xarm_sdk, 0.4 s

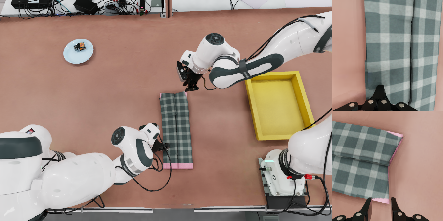R 397 -89 83, -8 25 -97, 96 29 0, 30. L 82 27 21, 2 -48 -88, 2 -88 48, 0. Camera -97 5 1028, 36 1 -93, -1 -100 -2
right.set_servo_cartesian([397.2, -89.5, 83.4, -179.8, -15.0, 106.7])
right.set_gripper_position(290)
left.set_servo_cartesian([81.5, 26.7, 20.6, 151.5, -0.2, 1.7])
left.set_gripper_position(2)

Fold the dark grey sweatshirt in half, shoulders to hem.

right.set_servo_cartesian([397.5, -83.3, 59.4, -180.3, -14.9, 107.2])
right.set_gripper_position(232)
left.set_servo_cartesian([80.7, 30.6, 17.7, 151.9, -0.1, 1.6])
left.set_gripper_position(10)
